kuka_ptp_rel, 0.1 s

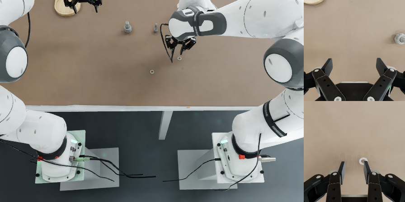R joints 5 3 25 -133 8 132 27, 411 -129 42, -12 9 -99, -4 -100 -8, 38. L joints -13 -1 -5 -117 0 117 -19, 532 274 166, 0 0 -100, 7 -100 0, 87. Camera -219 6 985, 37 -2 -93, 0 -100 2

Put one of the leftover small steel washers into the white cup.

R: PTP_REL {A1 0.05, A2 0.23, A3 0.20, A4 -0.67, A5 -0.80, A6 0.80, A7 0.00}
L: GRIP(87.6)
